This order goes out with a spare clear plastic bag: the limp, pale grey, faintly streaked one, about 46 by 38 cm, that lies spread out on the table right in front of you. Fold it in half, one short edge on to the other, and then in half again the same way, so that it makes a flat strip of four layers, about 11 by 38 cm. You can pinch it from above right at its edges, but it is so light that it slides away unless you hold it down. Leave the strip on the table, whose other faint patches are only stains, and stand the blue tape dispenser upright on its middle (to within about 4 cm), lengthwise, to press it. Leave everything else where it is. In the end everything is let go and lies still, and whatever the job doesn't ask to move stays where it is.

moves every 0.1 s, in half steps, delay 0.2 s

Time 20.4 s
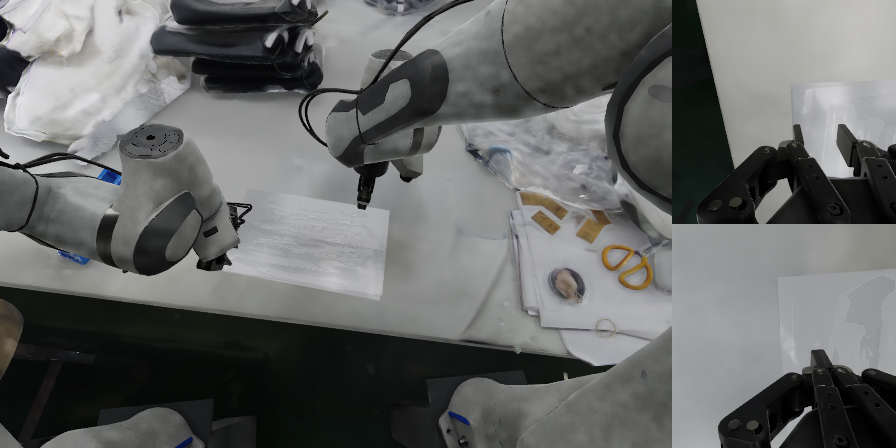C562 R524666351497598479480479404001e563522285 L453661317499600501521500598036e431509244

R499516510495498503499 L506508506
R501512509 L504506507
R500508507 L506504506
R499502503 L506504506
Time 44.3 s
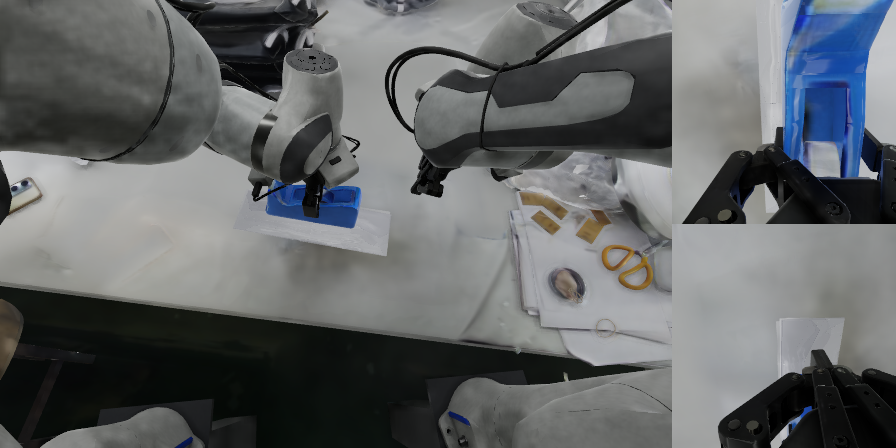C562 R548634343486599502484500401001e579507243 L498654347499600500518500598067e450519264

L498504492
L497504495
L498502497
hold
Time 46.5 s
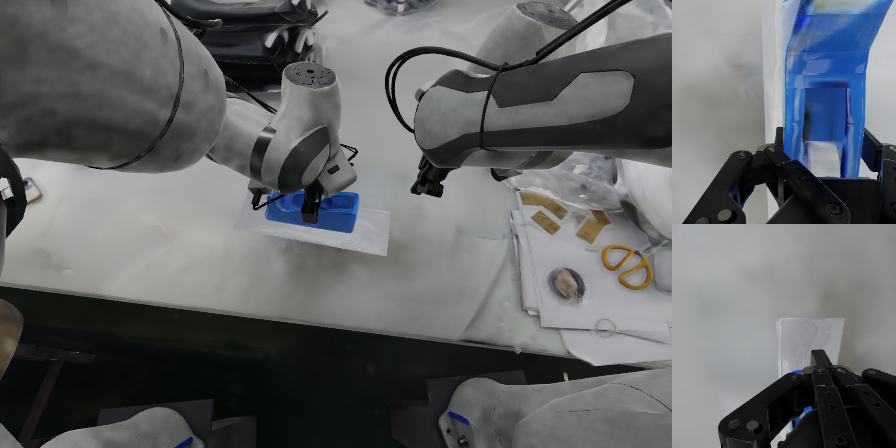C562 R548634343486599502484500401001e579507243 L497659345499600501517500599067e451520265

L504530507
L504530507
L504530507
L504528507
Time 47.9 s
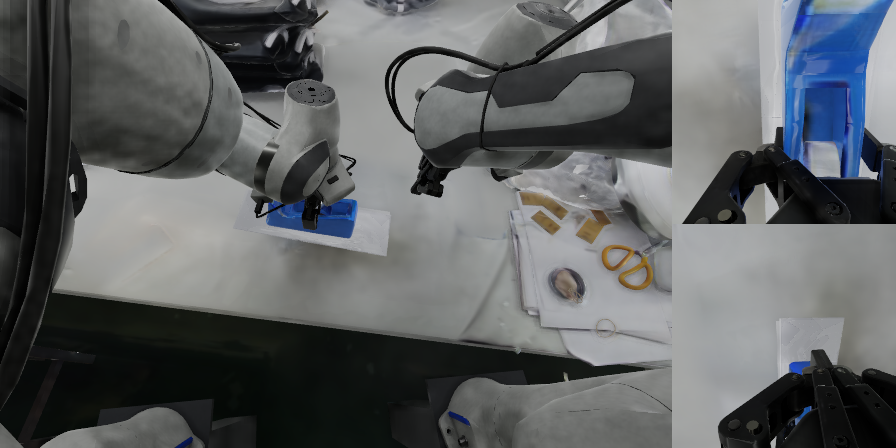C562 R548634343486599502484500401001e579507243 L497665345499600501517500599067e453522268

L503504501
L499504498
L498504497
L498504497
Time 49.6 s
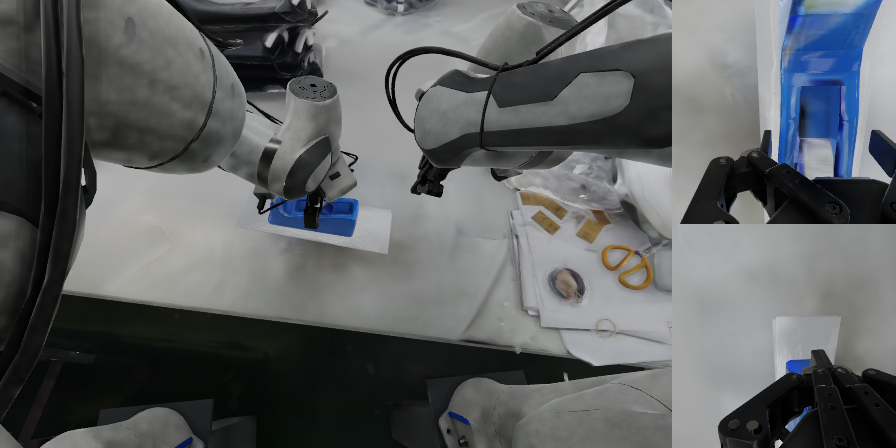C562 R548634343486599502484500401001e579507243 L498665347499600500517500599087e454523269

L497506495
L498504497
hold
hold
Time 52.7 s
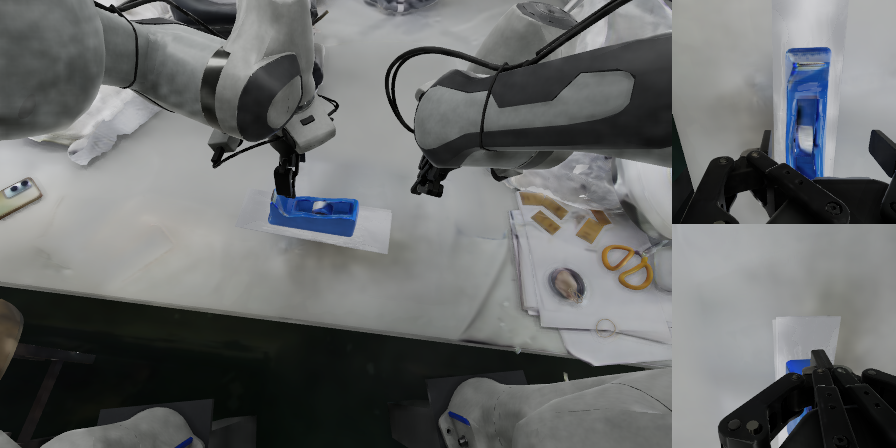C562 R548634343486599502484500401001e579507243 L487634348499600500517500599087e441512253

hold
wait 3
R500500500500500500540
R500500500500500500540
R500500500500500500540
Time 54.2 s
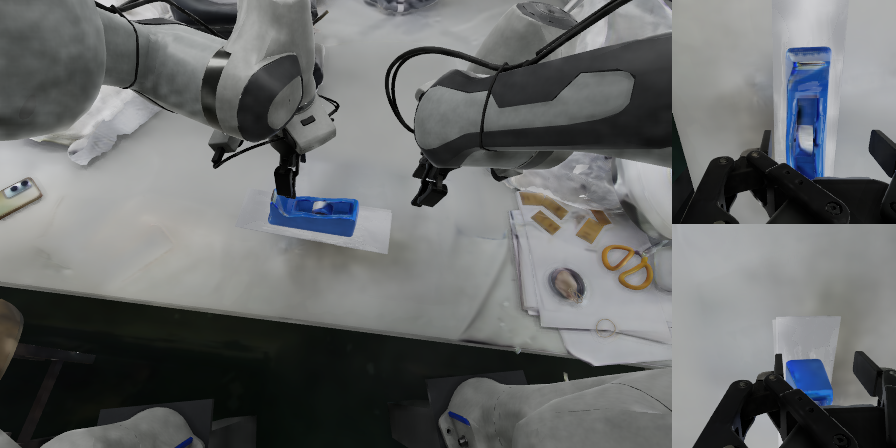C562 R548634343486599502484500401071e579507243 L488634347499600500517500599087e441512253

hold
hold
hold
hold
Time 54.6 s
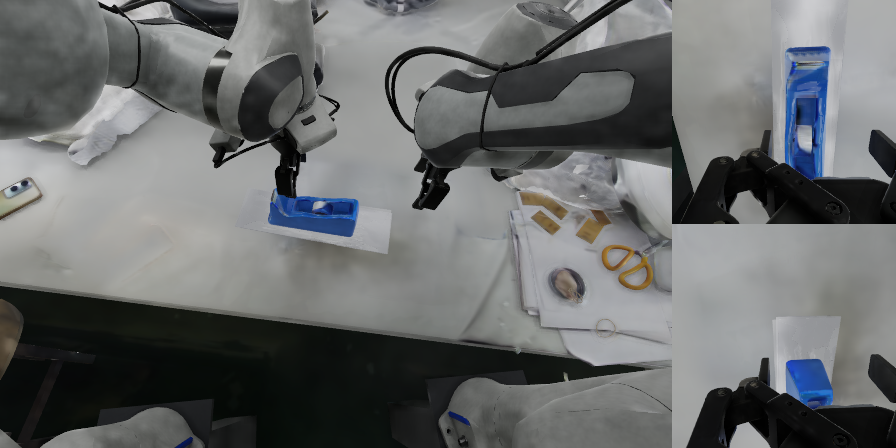C562 R548634343486599502484500401088e579507243 L488634348499600500517500599087e441512253

hold
hold
hold
hold
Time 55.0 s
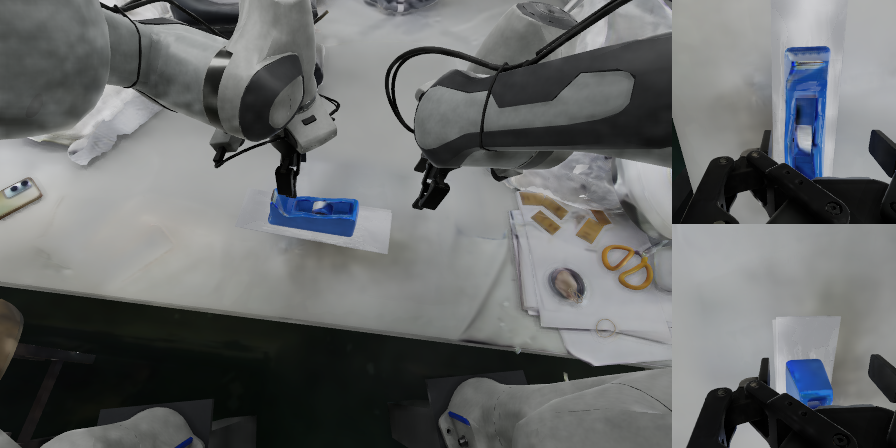C562 R548634343486599502484500401088e579507243 L488634348499600500517500599087e441512253

hold
hold
hold
hold
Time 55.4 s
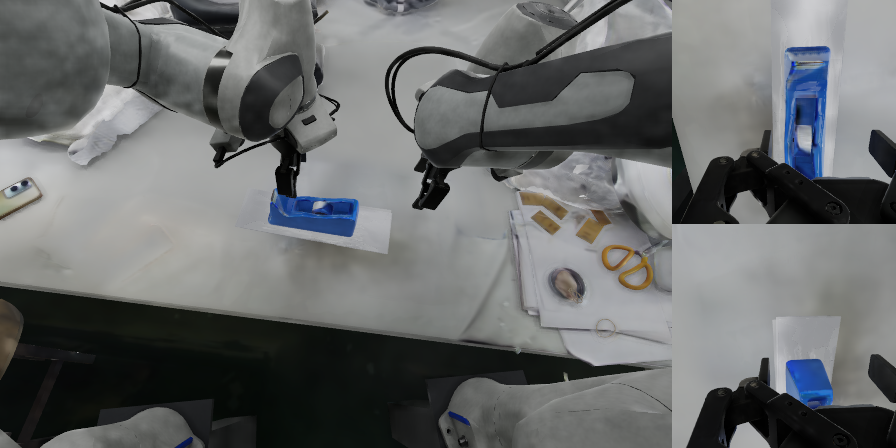C562 R548634343486599502484500401088e579507243 L488634348499600500517500599087e441512253

hold
hold
hold
hold
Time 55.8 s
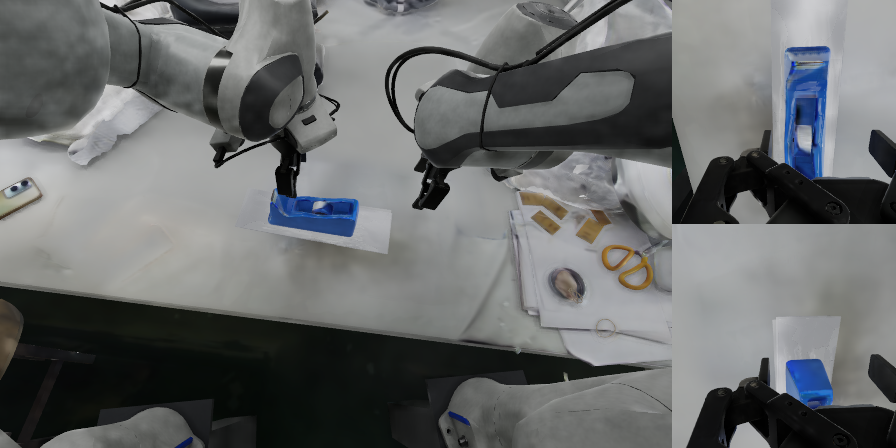C562 R548634343486599502484500401088e579507243 L488634348499600500517500599087e441512253

done
